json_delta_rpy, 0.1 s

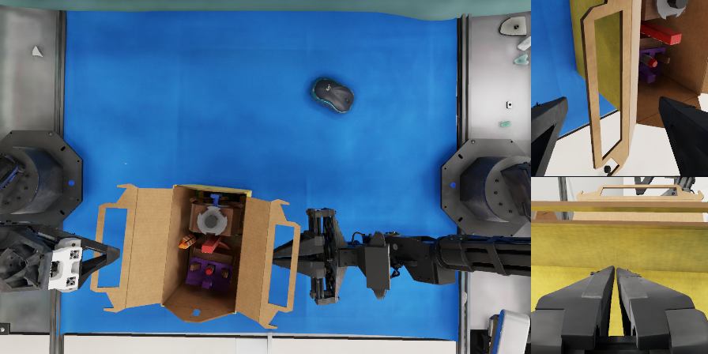R -117 -23 178, -6 99 14, 100 6 0, 0. L -95 235 250, -6 -54 -84, -7 -84 54, 64. Camera 3 -3 722, 2 0 -100, 2 -100 0

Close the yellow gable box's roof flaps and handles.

{"right": {"position": {"x": -0.1, "y": 0.4, "z": 0.0}}, "left": {"position": {"x": -0.5, "y": -0.4, "z": -0.3}, "grip": 1.00}}
